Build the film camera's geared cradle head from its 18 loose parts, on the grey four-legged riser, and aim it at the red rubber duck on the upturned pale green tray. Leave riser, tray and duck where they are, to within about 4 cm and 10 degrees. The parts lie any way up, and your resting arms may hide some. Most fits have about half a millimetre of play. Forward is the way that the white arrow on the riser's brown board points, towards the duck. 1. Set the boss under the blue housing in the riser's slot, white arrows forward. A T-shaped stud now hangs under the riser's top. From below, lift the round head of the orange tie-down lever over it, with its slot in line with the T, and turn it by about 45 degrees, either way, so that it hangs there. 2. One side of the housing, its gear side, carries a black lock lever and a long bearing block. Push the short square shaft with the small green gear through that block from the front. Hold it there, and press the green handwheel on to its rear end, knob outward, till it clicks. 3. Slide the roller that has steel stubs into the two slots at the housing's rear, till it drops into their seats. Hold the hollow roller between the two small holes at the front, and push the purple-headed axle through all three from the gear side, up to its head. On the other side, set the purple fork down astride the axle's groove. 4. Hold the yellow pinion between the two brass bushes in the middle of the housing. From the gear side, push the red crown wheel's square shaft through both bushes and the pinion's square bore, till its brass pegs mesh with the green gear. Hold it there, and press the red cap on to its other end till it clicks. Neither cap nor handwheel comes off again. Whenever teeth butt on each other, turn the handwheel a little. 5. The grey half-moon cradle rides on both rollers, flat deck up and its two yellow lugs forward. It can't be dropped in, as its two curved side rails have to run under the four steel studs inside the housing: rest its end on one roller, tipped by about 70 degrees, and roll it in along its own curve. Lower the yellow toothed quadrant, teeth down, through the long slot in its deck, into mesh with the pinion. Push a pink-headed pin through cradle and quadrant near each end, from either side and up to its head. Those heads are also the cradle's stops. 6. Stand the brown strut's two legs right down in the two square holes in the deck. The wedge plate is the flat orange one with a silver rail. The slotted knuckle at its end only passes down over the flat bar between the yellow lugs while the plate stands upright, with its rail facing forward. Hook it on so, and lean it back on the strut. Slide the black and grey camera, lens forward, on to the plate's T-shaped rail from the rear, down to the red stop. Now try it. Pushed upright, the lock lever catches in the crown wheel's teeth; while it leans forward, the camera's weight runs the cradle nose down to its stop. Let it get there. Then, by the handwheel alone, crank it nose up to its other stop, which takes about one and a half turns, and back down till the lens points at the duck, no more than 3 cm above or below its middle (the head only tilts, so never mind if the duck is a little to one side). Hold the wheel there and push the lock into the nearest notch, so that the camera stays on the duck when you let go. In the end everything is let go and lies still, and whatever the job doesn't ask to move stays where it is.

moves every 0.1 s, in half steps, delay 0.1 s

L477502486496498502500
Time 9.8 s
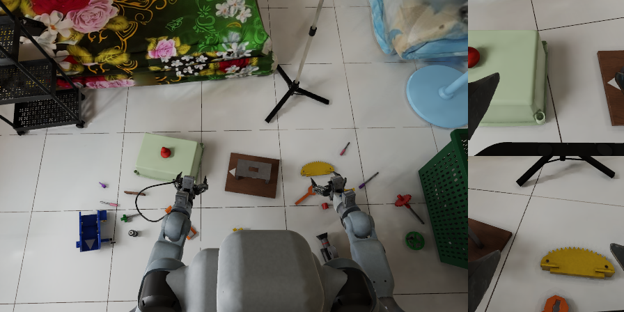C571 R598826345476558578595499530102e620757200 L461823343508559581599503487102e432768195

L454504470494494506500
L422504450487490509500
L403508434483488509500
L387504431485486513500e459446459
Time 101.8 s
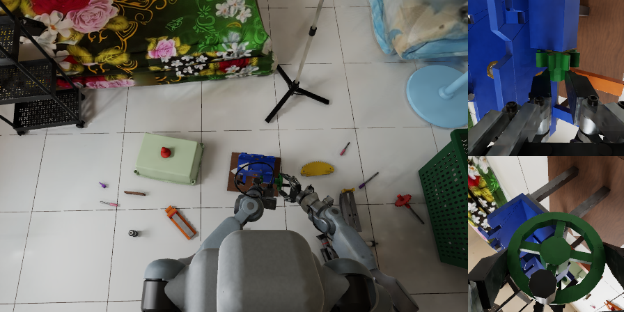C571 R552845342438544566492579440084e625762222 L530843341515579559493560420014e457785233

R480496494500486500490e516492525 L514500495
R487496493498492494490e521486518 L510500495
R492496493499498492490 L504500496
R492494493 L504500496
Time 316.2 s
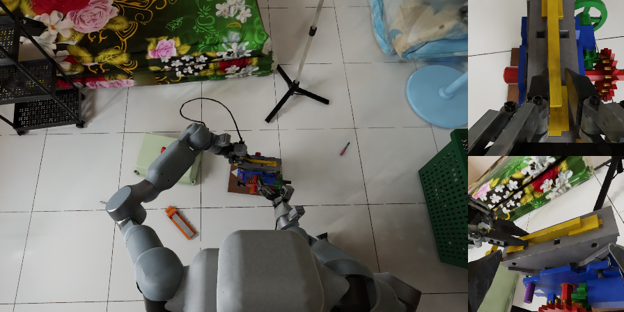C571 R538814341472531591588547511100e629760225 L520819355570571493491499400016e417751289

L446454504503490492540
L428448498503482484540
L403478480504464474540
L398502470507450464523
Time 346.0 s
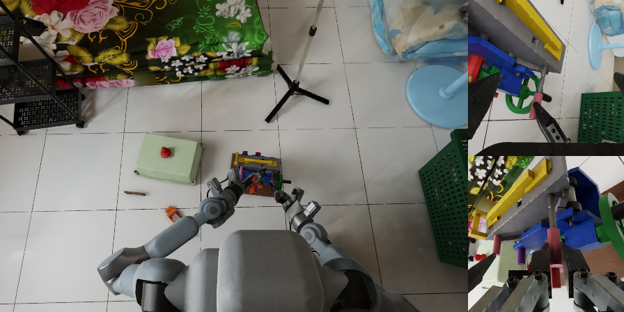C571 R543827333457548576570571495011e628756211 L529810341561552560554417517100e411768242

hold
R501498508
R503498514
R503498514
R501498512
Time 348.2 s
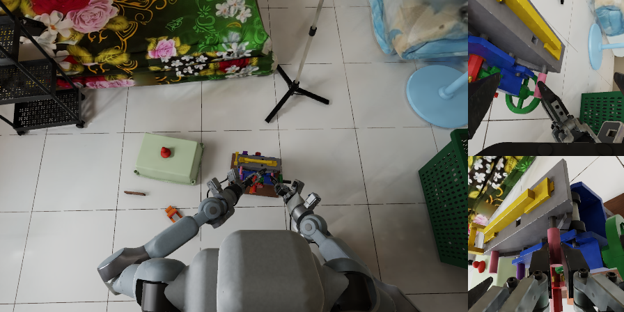C571 R544827341457548576570571495011e626759215 L529810341561552560554417517100e411768242

R502498504
R502498502
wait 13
R499498508
R501498514
R501500516
R501500516
R501500518498500502490
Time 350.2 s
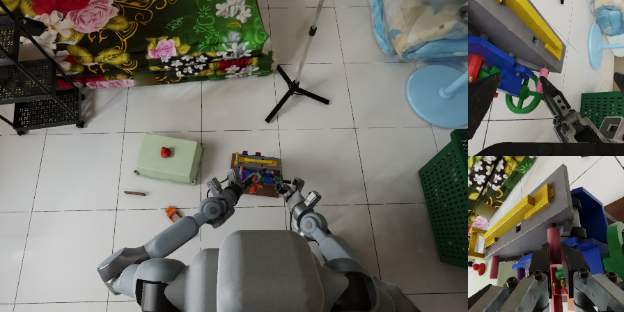C571 R544827344457548576570571495011e626760216 L529810341561552560554417517100e411768242

R501500512
R501500510
R501500512
R501498510
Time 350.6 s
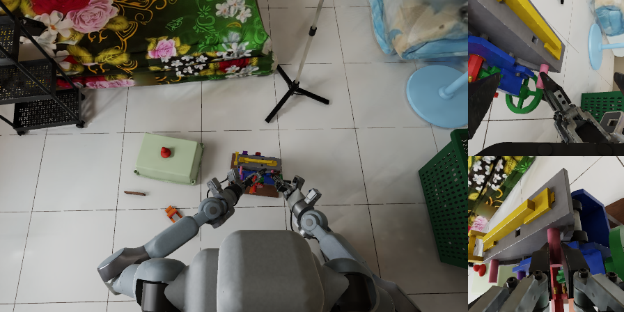C571 R544827345456549575569572494011e626761217 L529810341561552560554417517100e411768242

R503498508
R503498508
R503498508
R503498508
R503498508
R503498508
R503498508
R503498508
R503498508
R503498508
R503498508
R503498508
R502498504
R500500500
R500500500500500500514
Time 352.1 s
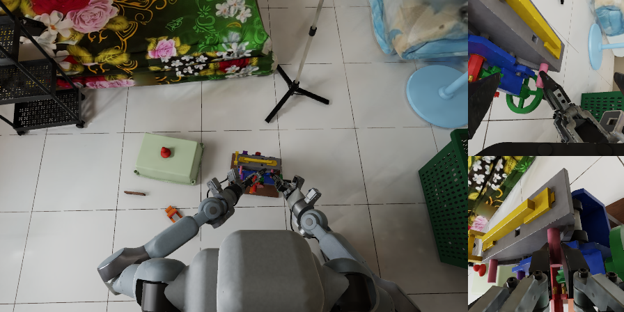C571 R544827345456549575569572494011e626761218 L529810341561552560554417517100e411768242

R500500502500500500514
R500498502500500500511
hold
hold
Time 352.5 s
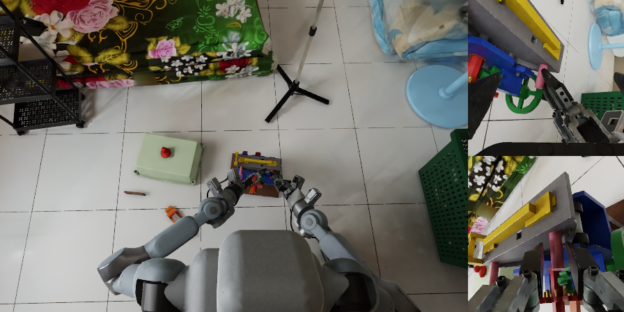C571 R544827345456548576569572494023e625761218 L529810341561552560554417517100e411768242

R498504498
R498504498
R500504498
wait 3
R500502496 L476494498502510506471
R502500494 L452488494503520512471
R507494489 L414490501508530521479
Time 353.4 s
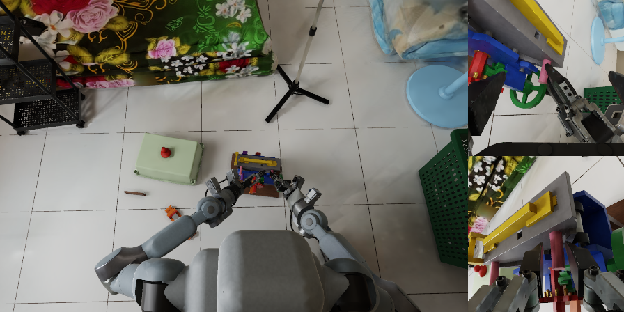C571 R544827345456549575569572494023e626760217 L525810339563555555558420513077e405762243

R509490485 L396500498510540525494
R512484479 L373512502512542529500
R514482473 L367520502512544531500
R514480471 L364526499512546531500
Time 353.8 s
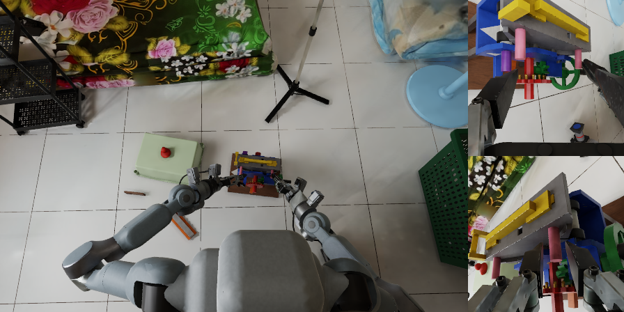C571 R546825342456549575569572494023e628757215 L506811337567562540571430489072e392747246

R514482471 L364528499510546531500
R512484475 L364534497507544533500
R510486481 L366534500510544531500
R505492488 L368534498510544529500
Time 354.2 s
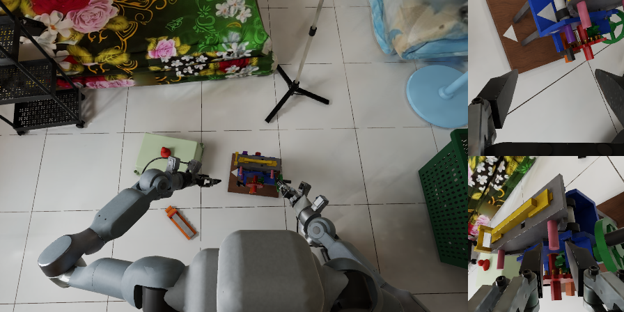C571 R549821337456549575569572494023e632752212 L480817335563574522575449457072e384732249

R502496496 L366536498508544531500e486450527
L368536498508544531500e490456527
L368534498510544531500
L370536496510542529500
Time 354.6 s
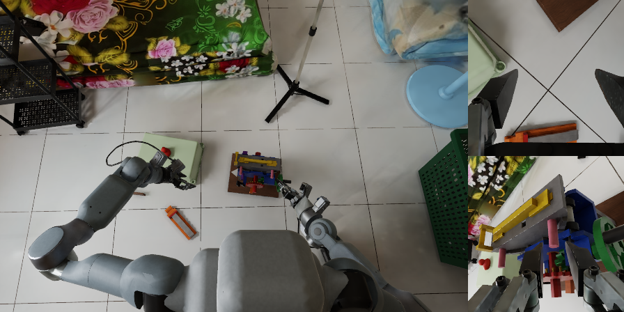C571 R550821336456549575569572494023e633751211 L454825333551586507563469429072e381724254

L370536494508542529500
L370540492508544529500
L372540494510544529500
L372542492508544529500
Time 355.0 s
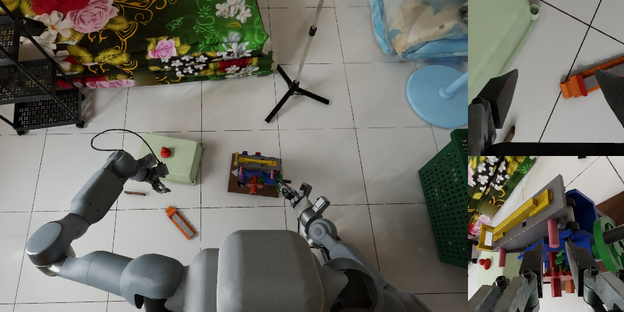C571 R550821336456549575569572494023e633751211 L428833332532595500540486409072e381721257

L374542490508544529500
L378548491508542529500
L383552489508542527500
L400556490506534523500
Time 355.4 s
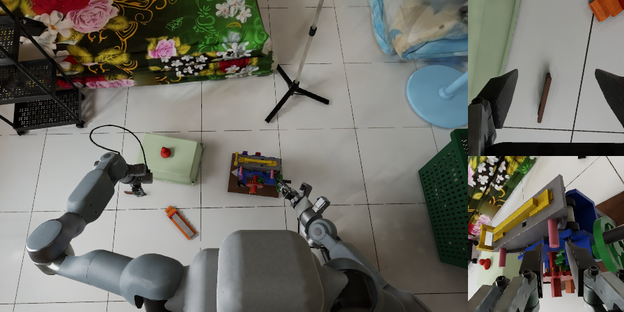C571 R550821336456549575569572494023e633751211 L402843330511599500509499400072e381720258

L417558489505528518500
L457556489501516510500
L483550491e513534507
L498530496e510526503
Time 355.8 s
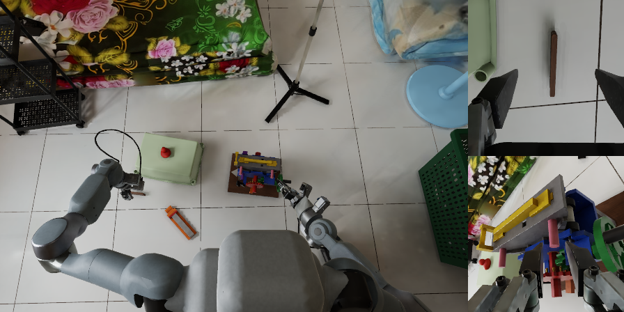C571 R550821336456549575569572494023e633751211 L389855329500600502492502400072e382723259

L498510496
hold
hold
hold
L504526500498502500460
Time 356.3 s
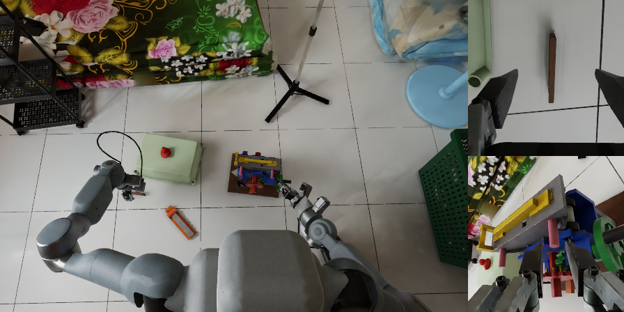C571 R550821336456549575569572494023e633751211 L389856329500600502492502400072e384727260

L508550501498502500460
L510540497498500500466
L503534492496500500485
L502538498498500500494
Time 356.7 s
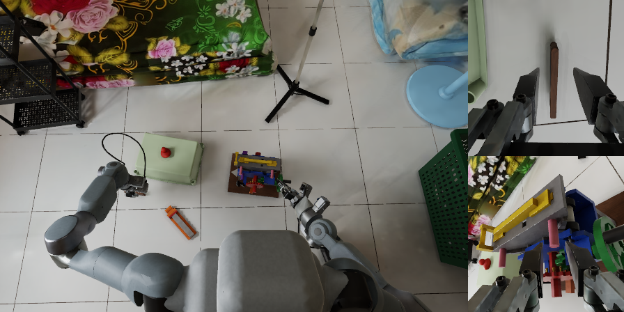C571 R550821336456549575569572494023e633751211 L390863329501600501492501400030e386730262

L506538498
L500530494
L498524496
L500524496
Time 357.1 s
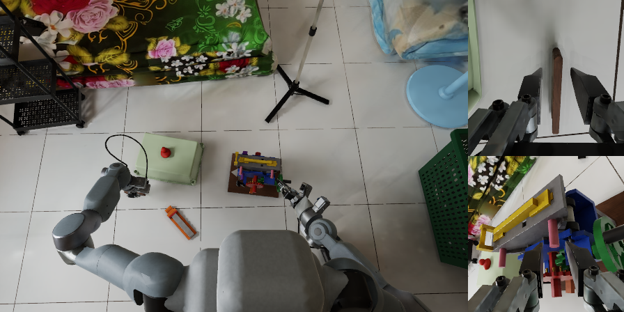C571 R550821336456549575569572494023e633751211 L391869329501600500492500400027e388734264

L500518498
L498514496
L500514496
L502516496
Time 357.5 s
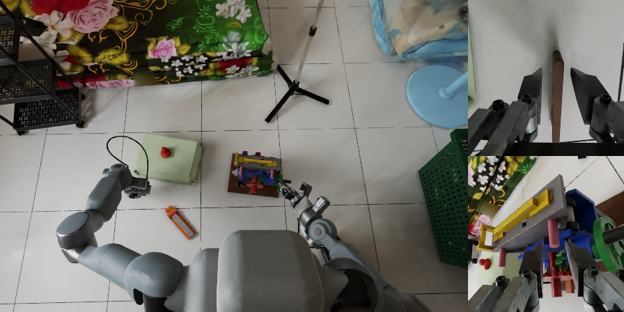C571 R550821336456549575569572494023e633751211 L391873329501600500492500400027e390736265

L502514498
L500512498
L500508498498502500473
L500504496498502500473
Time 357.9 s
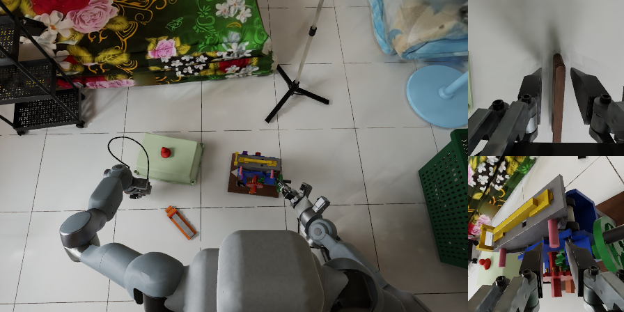C571 R550821336456549575569572494023e633751211 L391875329501600500491500400022e391738266

L500502498500500500485
L500500500500500500493
L500500500500500500493
L500500498500500500493
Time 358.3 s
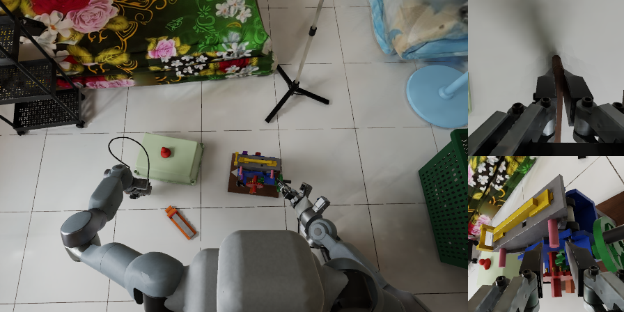C571 R550821336456549575569572494023e633751211 L391875329501600500491500400008e391738266

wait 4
R510476505494502506540 L498482498
R519452510487504513540 L500466500
R532424521485504517540 L508432523502498498493
R538414521482506521540 L522406548504496494493
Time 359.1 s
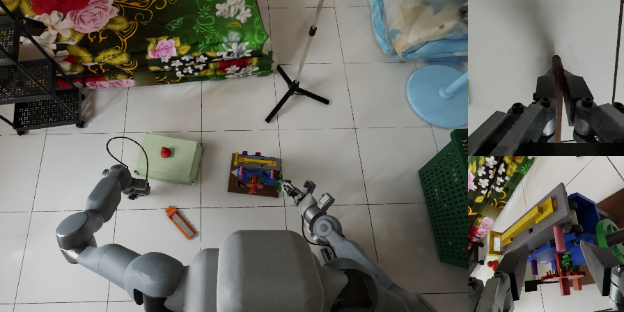C571 R552815337454551573563576487058e636747212 L390871328501600499492499400008e389735265

R532424521487504515536 L545394564511492489493
R523446514491502511524 L563396563515488485493
R511474507496502506510 L580404554518486481493
R506494502 L586408551520484479493
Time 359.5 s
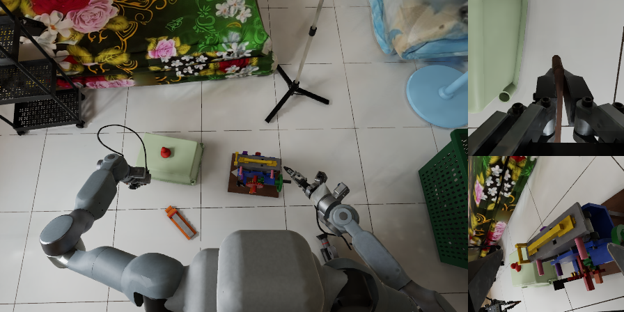C571 R557801340450552569554581478099e641740214 L399851338508599507500507400008e384727261

L593412545520482477493
L597416540520482475493
L602422534520482475493
L602424530522480476493
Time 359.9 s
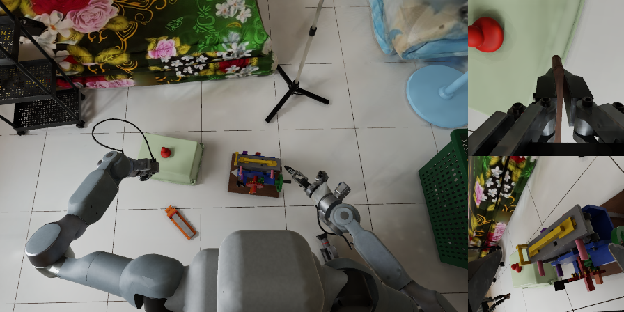C571 R558801340450552569554581477100e642739214 L417833348522595523518520404008e381720255

L608428528522480474493
L608430524522480474493e494498471
L611434523522480474493e498506474
L613434519522478474493
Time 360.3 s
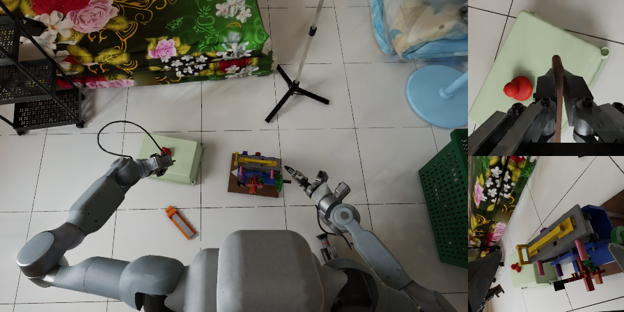C571 R558801340450553569554581477100e642739214 L438819354534584543538530413008e379718249

L615436517522478474493
L619438513522478472493
L623442514522478470493
L626446510522478470493
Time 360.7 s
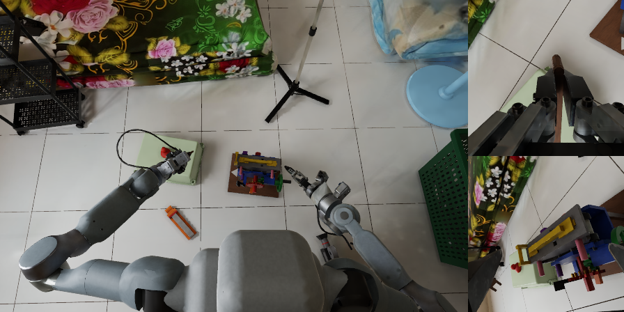C571 R558801340450552569554581477100e641739214 L460806359538567564560534428008e380722247

L626446510524478470493
L626448508524478470493
L626452506523476468493e566626497
L628456504523476468493e589640493
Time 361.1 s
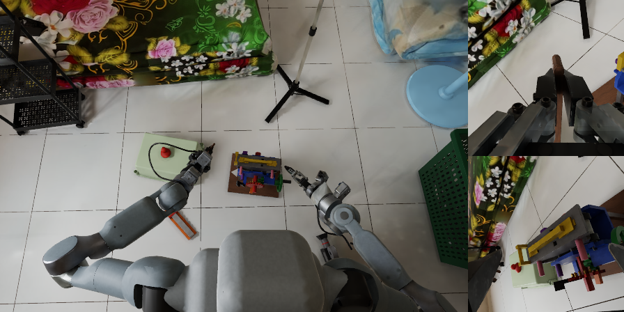C571 R558801340450552569554581477100e641739214 L487794363536543583580531449008e391743248

L626462500525474466493
L624466500525472466493
L627488492521474468493
L627492490523474468493
